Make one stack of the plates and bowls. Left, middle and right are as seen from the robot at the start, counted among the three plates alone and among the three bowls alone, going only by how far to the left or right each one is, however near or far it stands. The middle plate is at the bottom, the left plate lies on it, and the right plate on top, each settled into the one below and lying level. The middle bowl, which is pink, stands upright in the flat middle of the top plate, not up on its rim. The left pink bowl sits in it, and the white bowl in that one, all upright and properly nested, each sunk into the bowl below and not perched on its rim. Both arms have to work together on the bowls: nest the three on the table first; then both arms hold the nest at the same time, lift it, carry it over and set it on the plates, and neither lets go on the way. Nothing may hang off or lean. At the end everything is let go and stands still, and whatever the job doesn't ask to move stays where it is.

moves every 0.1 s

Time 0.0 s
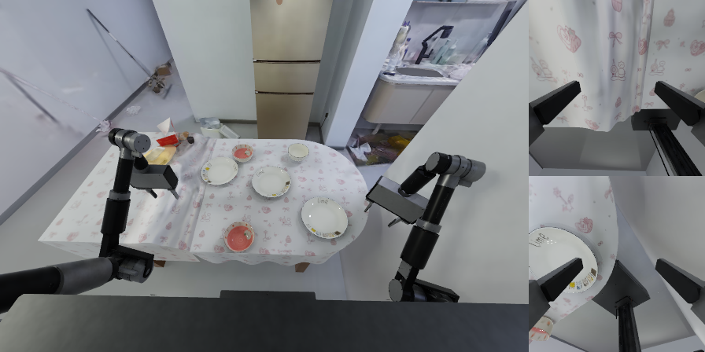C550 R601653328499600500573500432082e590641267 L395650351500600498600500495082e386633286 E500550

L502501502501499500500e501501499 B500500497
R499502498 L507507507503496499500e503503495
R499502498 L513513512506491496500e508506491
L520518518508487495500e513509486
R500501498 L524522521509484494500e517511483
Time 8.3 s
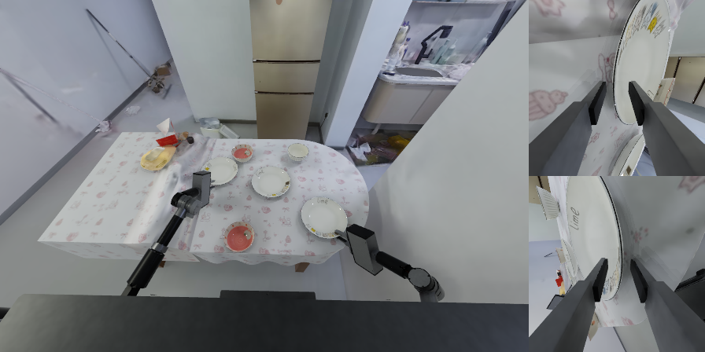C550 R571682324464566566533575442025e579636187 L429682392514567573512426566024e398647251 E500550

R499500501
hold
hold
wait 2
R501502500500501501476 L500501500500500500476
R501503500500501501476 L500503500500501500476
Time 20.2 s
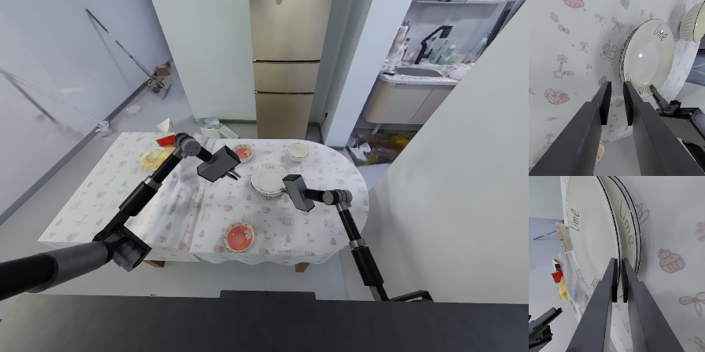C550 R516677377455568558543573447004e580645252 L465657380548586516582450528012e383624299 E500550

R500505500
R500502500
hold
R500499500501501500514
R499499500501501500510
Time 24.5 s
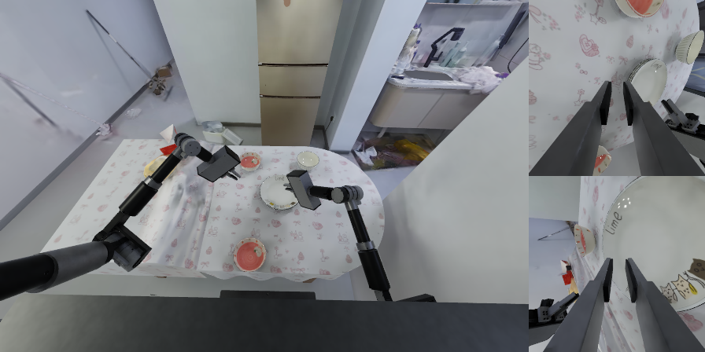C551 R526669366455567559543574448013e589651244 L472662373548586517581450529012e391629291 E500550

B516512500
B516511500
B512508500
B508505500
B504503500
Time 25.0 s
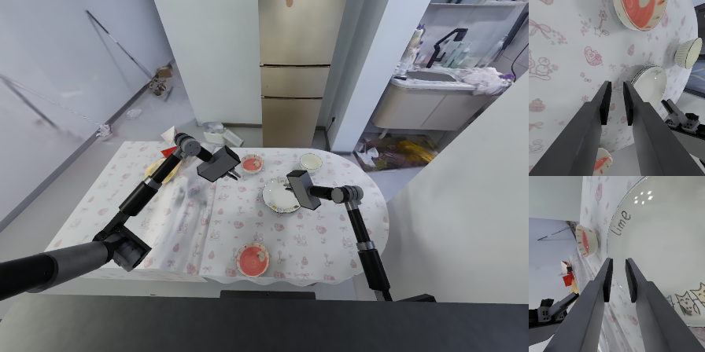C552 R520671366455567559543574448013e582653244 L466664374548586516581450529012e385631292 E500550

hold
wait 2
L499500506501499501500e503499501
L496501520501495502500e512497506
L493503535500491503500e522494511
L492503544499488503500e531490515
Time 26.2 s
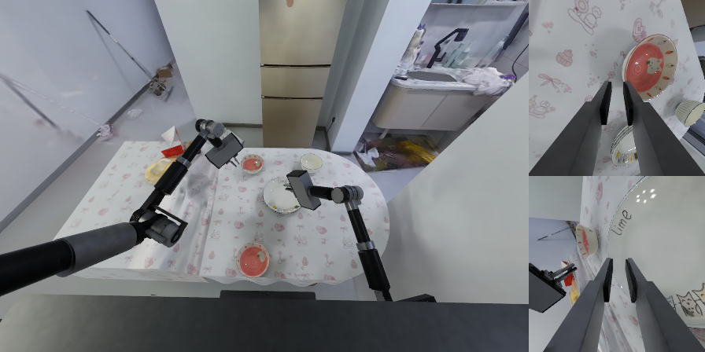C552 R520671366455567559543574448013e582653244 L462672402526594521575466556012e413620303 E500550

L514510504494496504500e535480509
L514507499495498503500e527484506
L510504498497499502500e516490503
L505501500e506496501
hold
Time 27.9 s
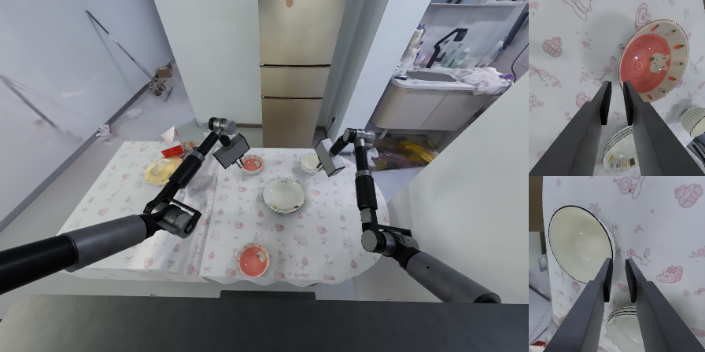C552 R565675398492596528532529410013e573627289 L467675402522596517575473561012e423614305 E500550

R502486504492502499500e494475522
R499494502e498490508
R500498501
hold
hold
hold
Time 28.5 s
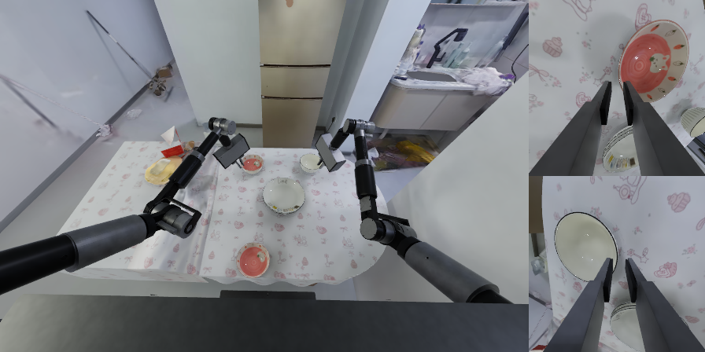C552 R565673399493597524531525408013e572621294 L467675402522596517575473561012e423614305 E500550

R499504501500500501517 L500502502500500500517
R497507503500500501517 L500505504500500500517
R498508503 L500506504
R498507502 L500505504e487495507
R498506501 L500504504e485495508
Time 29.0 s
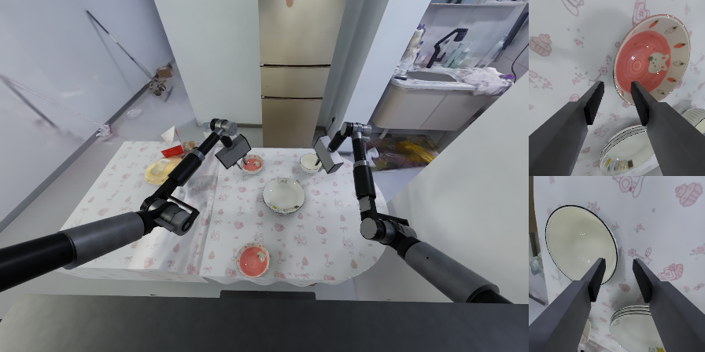C552 R564677400492597523532525408030e572621295 L468677404523596516575472561029e421612307 E500550

R498506502e508502500 L496504504
R499505502e509503501 L499504502
R502505501 L501504501
R500504501 L501504501e491497504
R499504501 L501503501e489496505
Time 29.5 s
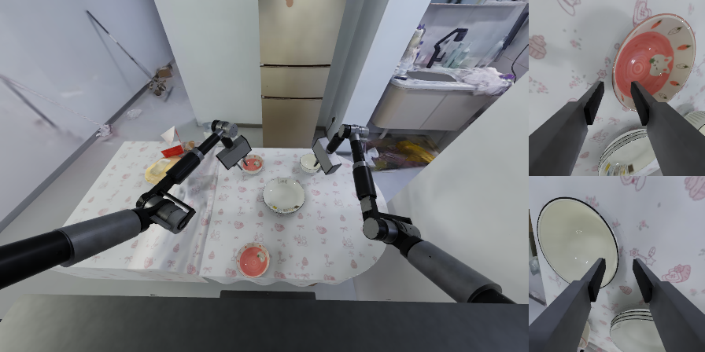C552 R563680400492597523531525408030e574622295 L468680404522596517575472560029e419611309 E500550

R499504501 L498503502
R500503501 L499503501
hold
R500501501 L501501500
R499502501e506502500 L501502501e491496504
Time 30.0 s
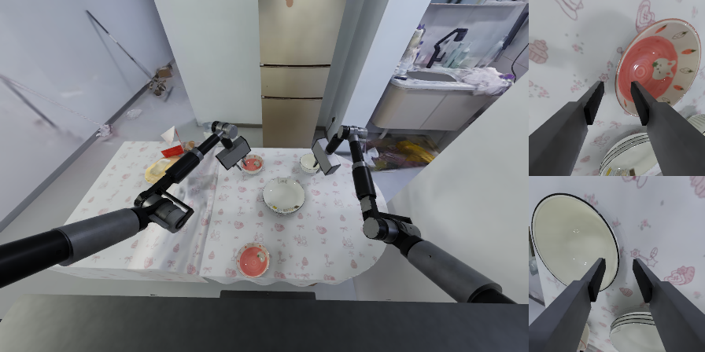C552 R562681401492597523531525408030e574621295 L468681405522596517575472561029e417610310 E500550

R500502500e507503500 L500502501e489496505
R502503500 L497502501
R501502501 L500502500
R500502501 L501502500
L500501501
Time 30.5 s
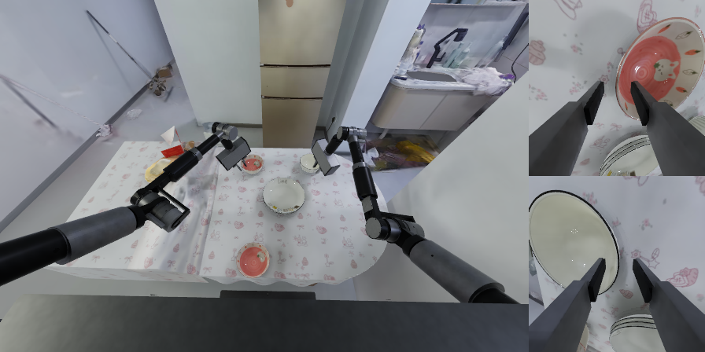C552 R563682401492597523531525408030e576622295 L467683405521596517575473561029e415609311 E500550

R500501500 L500501500e493496503
R500502501 L501502500e492496504
R500502501 L498502501
R500502500 L499501501
R500502501 L501502501
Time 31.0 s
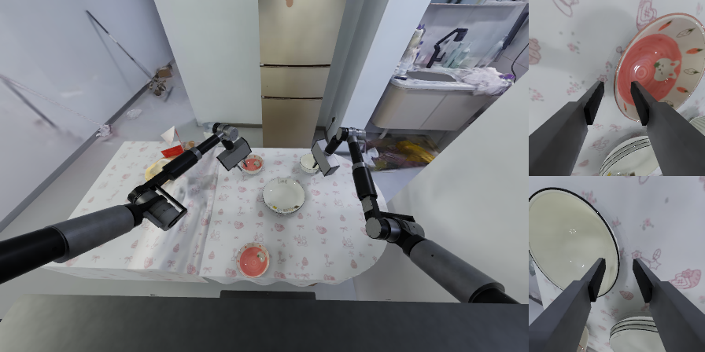C552 R563683401492597523531525408030e576622295 L468683406522596517575473560029e414607312 E500550

hold
Re505502500
Re505502499 Le495498502
Le495499502
hold
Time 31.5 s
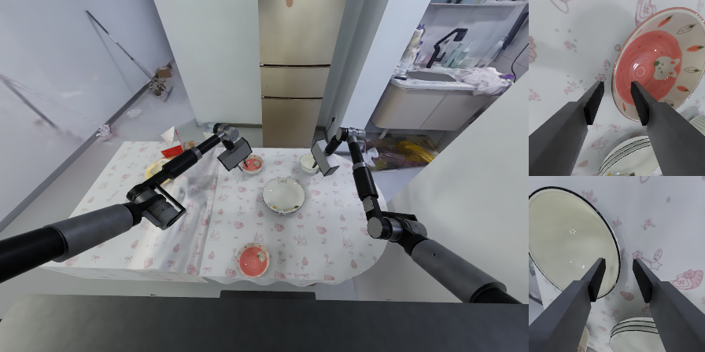C552 R562684402492597524531525408030e578622296 L469684405522596517575472560029e413606313 E500550

hold
hold
L497500500
L495501501
R502499500501500500470 L496501501500499500471
R503498501501500499470 L499500500500499500471
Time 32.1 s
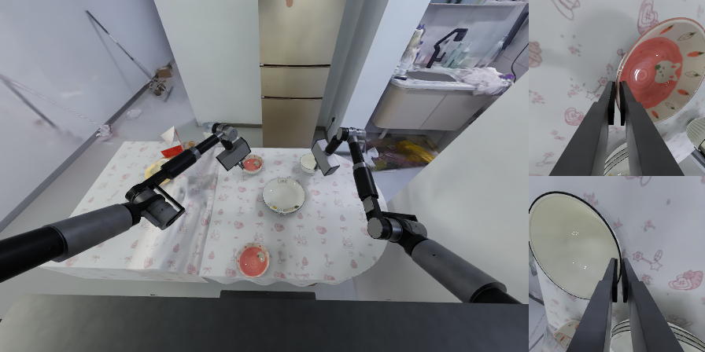C552 R563683402492597524531526409003e578622296 L467684406522596517575472561004e412607313 E500550

R502499501
hold
hold
hold
R500494500 L500495499
R500488500 L500489500
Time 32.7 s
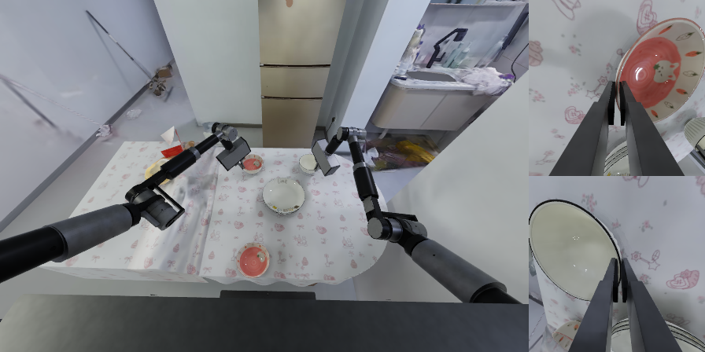C552 R563682401492597523531525408003e578622296 L467683406522596517574473561004e412607313 E500550

R500490500 L500491501e492495504
R500488501 L501491501e491494504
R499486501 L499489500
R499486501 L499488501
R500489501 L500492501
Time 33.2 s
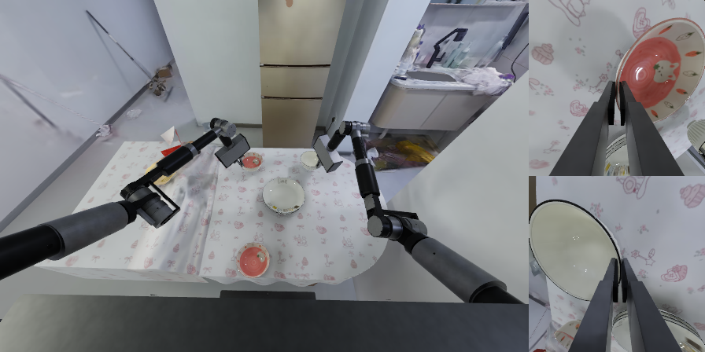C552 R564676401493597523531525408003e578621297 L467678406521596517574473561004e409605314 E500550

R500489501 L501491500
R500487500 L500489500
R500486500e505498503 L500488501
R500488501e505498503 L501490501
R502488502 L501489501
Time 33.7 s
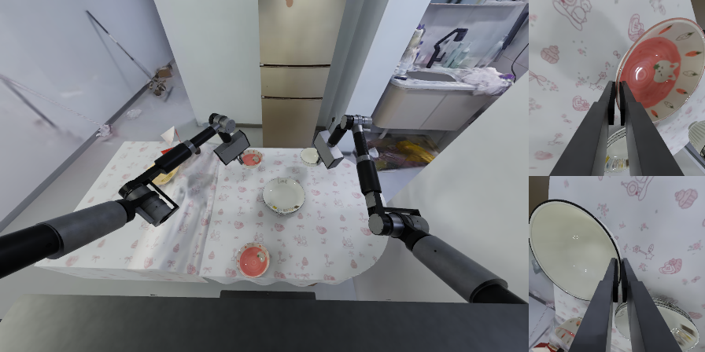C552 R563670401492597523532525409003e578620298 L467673406521596517574473561004e408604315 E500550

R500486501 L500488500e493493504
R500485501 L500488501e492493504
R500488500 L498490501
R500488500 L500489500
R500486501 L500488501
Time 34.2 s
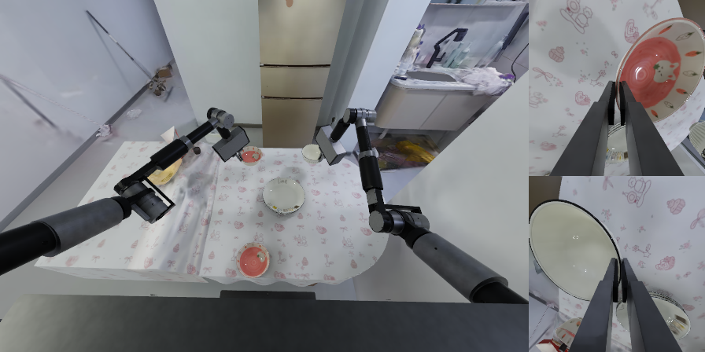C552 R564663401493597523532525408001e578618299 L467667406521596517574473561003e406602316 E500550

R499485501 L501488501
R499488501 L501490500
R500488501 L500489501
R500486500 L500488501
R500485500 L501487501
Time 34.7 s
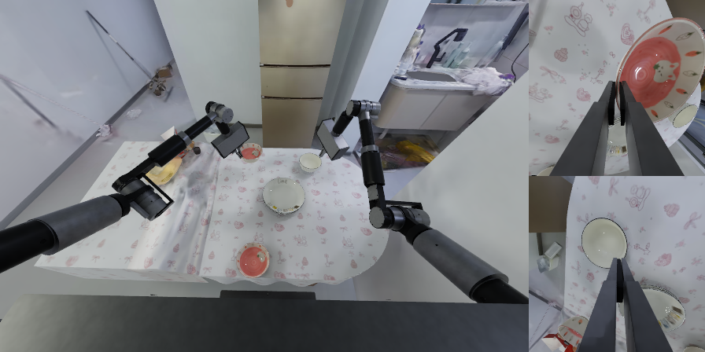C552 R564656401493597524532525409000e578616301 L467661406521596517575473561003e405600317 E500550

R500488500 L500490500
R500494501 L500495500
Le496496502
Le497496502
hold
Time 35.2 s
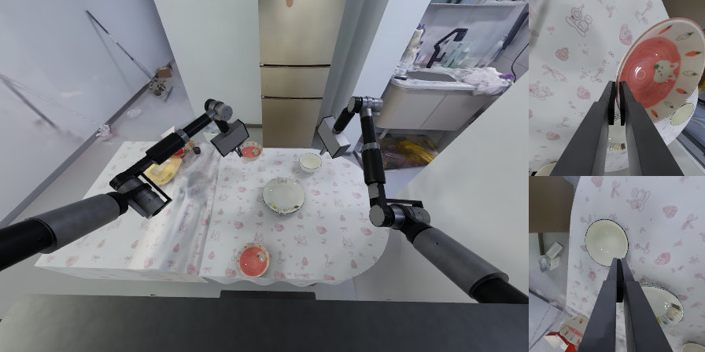C552 R564654402493597524532525409000e578616301 L467659406521596517574473561003e404599318 E500550

hold
hold
R500520499e505508495
R501558496e514521486
R503566492e515523484
R504533493e507511492
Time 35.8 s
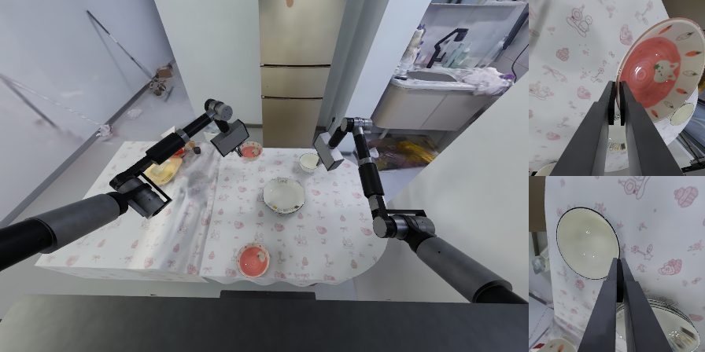C552 R563673400492597524532525408000e582622297 L467659406521596517574473561003e404599318 E500550

R502506498
hold
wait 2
R500504501499500501530
R499507503499500501530
R499508503500500500511
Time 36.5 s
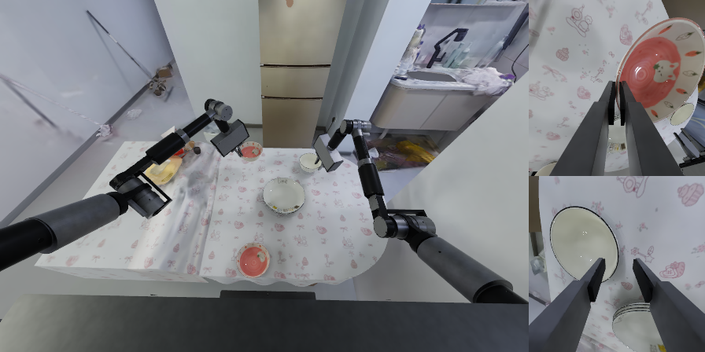C552 R564675401492597524531525408030e582622297 L467659406521596517574473561003e404599318 E500550

R500504502
R500504501
R499506502
R499506501
R499504501
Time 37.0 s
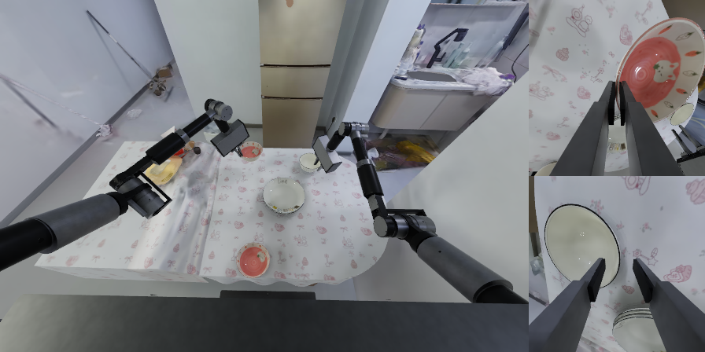C552 R563678402492597524531525408030e582622297 L467659406521596517574473561003e404599318 E500550

R500504501
R500504501
R500504501
R499502501
R499502500
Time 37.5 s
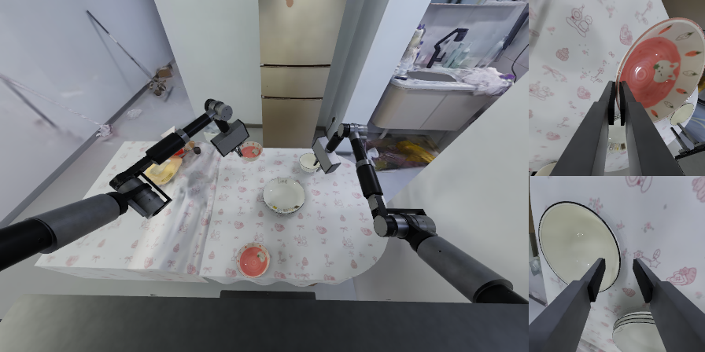C552 R563680402492597524531525408030e582621297 L467659406521596517574473561003e404599318 E500550

R500502501
R500502501
R500502500
R500502500
R500502500
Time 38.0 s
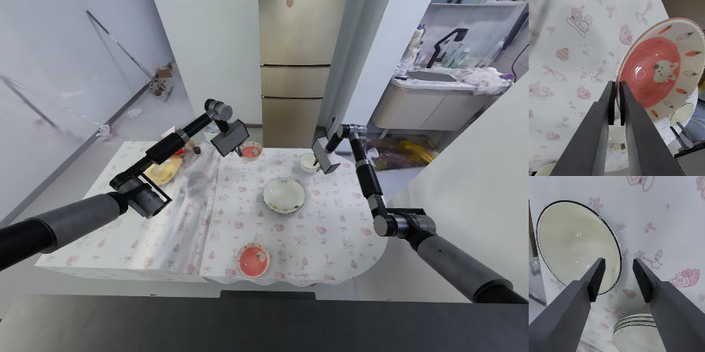C552 R563681403492597524531525408030e582621298 L467659406521596517574473561003e404599318 E500550

R500502500
R500502501
R499502501
R499502500
R500502500
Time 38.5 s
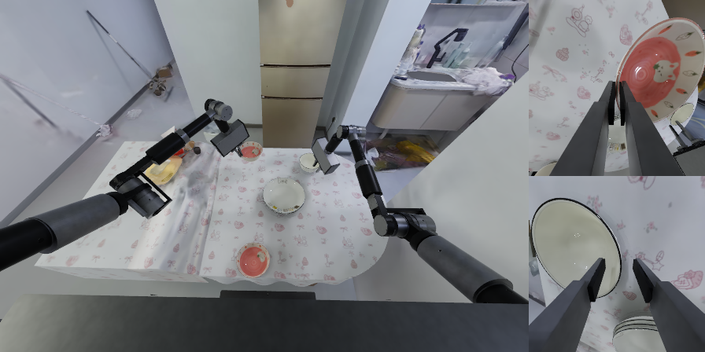C552 R563682403492597524531525408030e582621298 L467659406521596517574473561003e404599318 E500550

R500502500
R500502500
hold
hold
hold
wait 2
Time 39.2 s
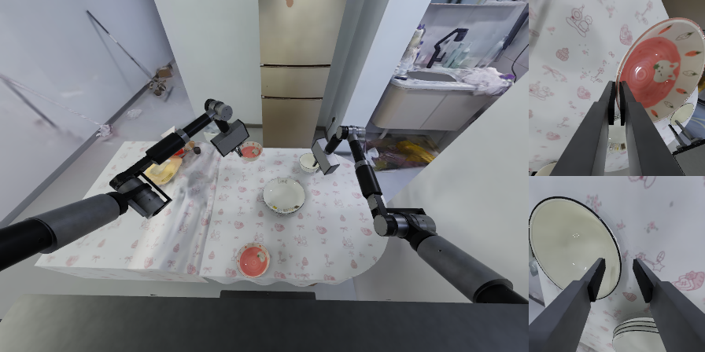C552 R563683403492597524531525408030e582621298 L467659406521596517574473561003e404599318 E500550

R499501500499500500470
R498502500499500500470
hold
hold
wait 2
R500495500
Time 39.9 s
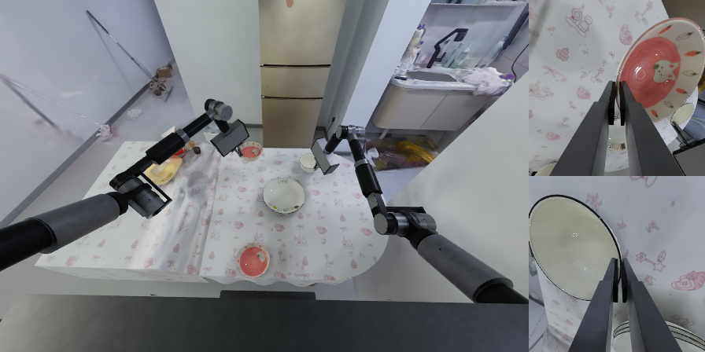C552 R563683403492597523531524408003e582620298 L467659406521596517574473561003e404599318 E500550

R500490500
R500487500
R500485501
R500489501
R500490501
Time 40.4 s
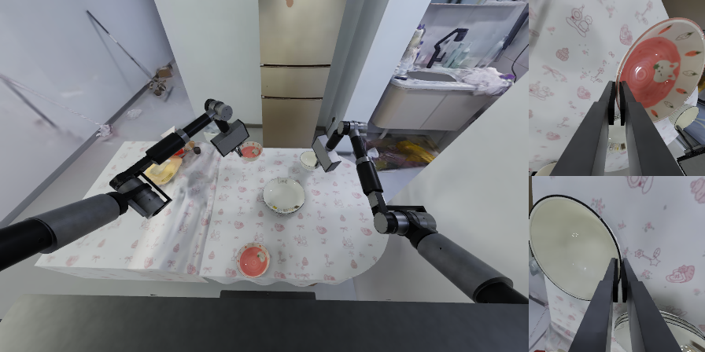C552 R563678403492597522531524408003e582620299 L467659406521596517574473561003e404599318 E500550

R500487500
R500487501
R500494501
hold
hold
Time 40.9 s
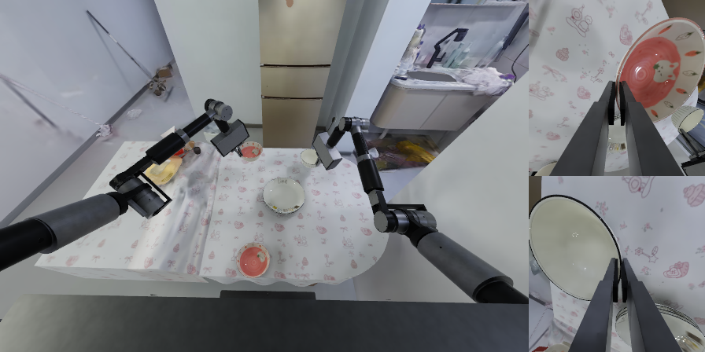C552 R563674403492597522531524408003e582619299 L467659406521596517574473561003e404599318 E500550

hold
L502501496500502501497e500502499
L509504483499509502497e501508496
L517508466498517502497e501516492
L523511450497524503497e501524487
L527513436497530503497e502529483
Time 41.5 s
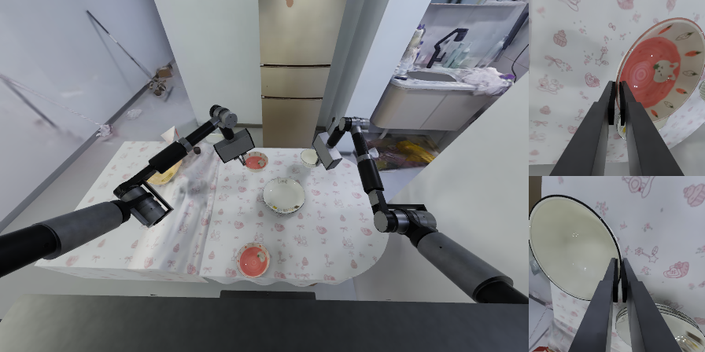C552 R563674403492597522531524408003e582619300 L474662389521597508591478536003e405607314 E500550

L528511424497535502497e502534479
L524509415497539501497e502536475
L520506410497541500497e502536472
L514502408497541499497e503535470
L507497410498540498497e503534469
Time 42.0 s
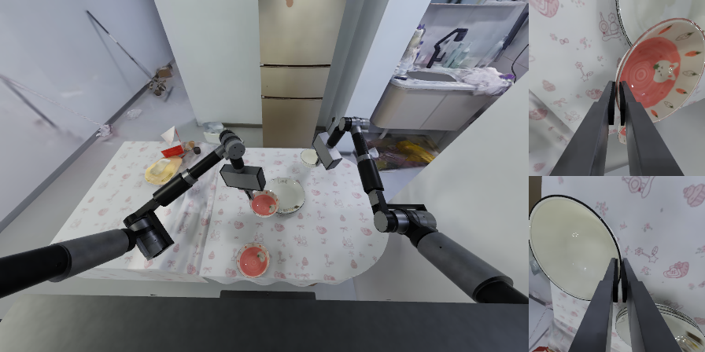C552 R563674403492597522531524408003e582619300 L482664342517598488591480463003e406625300 E500550

L501494416498539496497e503531468
L496492424498536496497e503527469
L493491434499531495497e502523472
L493491447500525495497e501518476
L492494462500518497497e501513482
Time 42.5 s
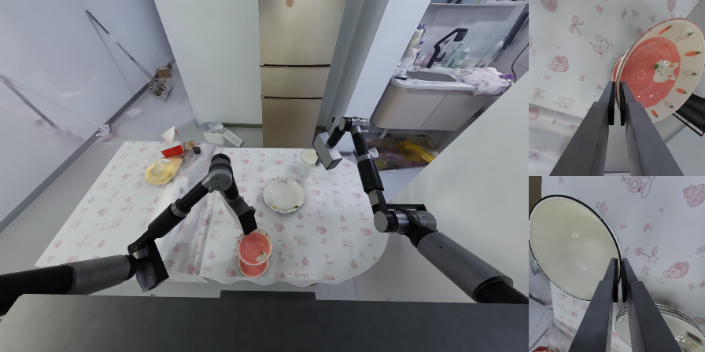C552 R563674403492597522531524408003e582619300 L479660306514596477552473419003e406638286 E500550

L495496479500510498497e501507489
L499498492500503499497e501503496
hold
hold
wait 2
L500506500
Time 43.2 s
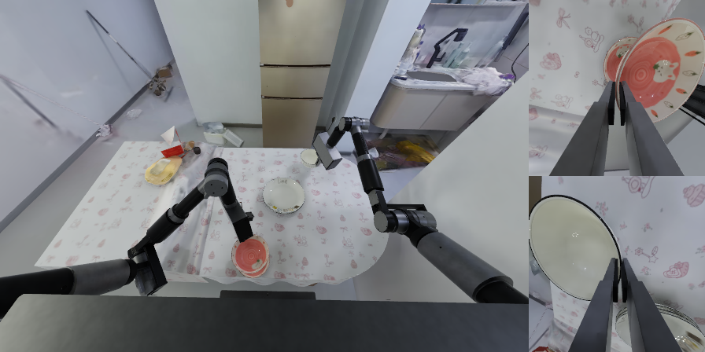C552 R563674403492597522531524408003e582619300 L478659303513596477547473416003e406639283 E500550

L500512501
L500514500499499500497
L500512500
L500512500
L500513501
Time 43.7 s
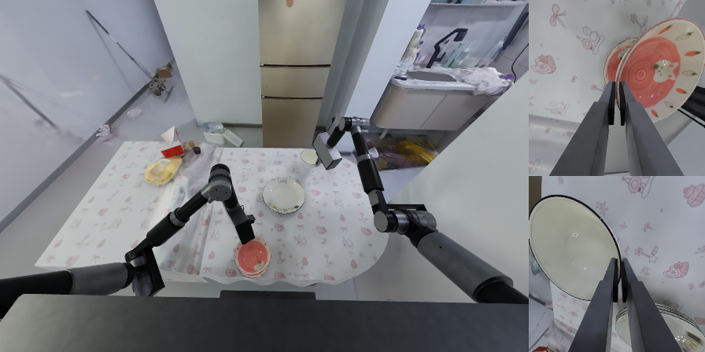C552 R563674403492597522531524408003e582619300 L479666303514596476548472417003e405641281 E500550

L500514501
L500512500499499500497e501506490
L499512500e502506489
L501513499
L500511499
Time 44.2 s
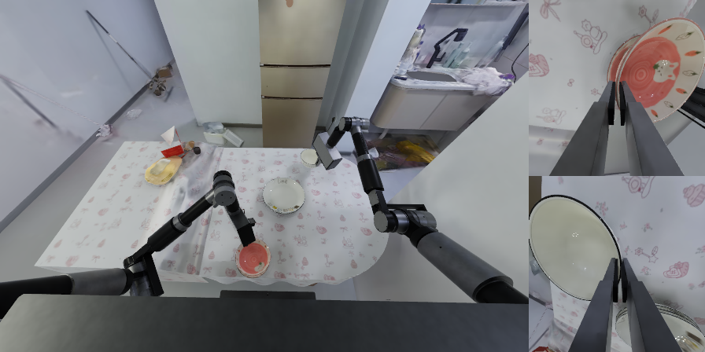C552 R563674403492597522531524408003e582619300 L479673303514596475549472417003e404643277 E500550

L499511500
L499513500
L499511499
L500509499e503505491
L500507500e505505491
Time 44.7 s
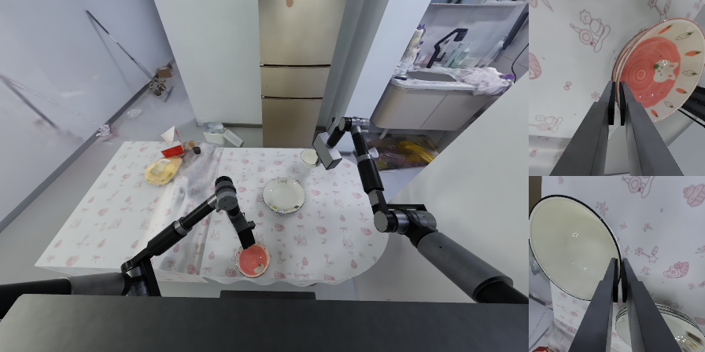C552 R563674403492597522531524408003e582619300 L478679303514596476548472417003e403645275 E500550

L501506499
L500503500
hold
L500500500500500500527
L500500500500500500527
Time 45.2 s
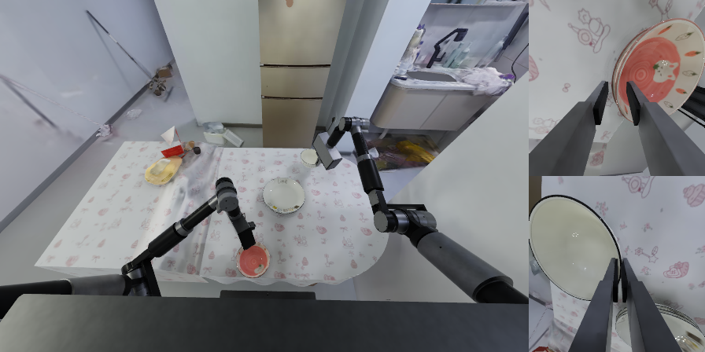C552 R563674403492597522531524408003e582619300 L478680303514596475548472417024e403645274 E500550

L500500500500500500510
hold
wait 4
L499494501
L498488503
L498488503
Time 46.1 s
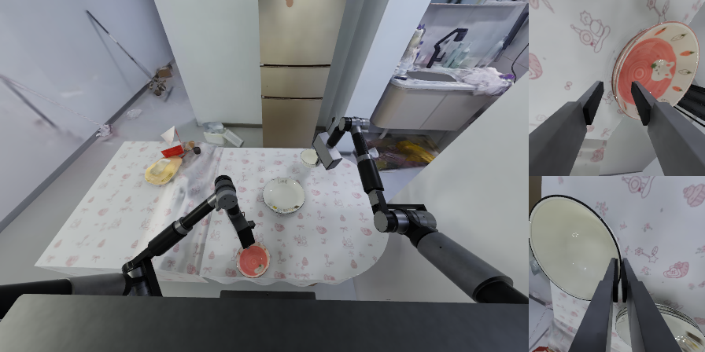C552 R563674403492597522531524408003e582619300 L478678304514596475548471417030e404645275 E500550

L499488503
L499487504
L499488504
L498488503
L498487503
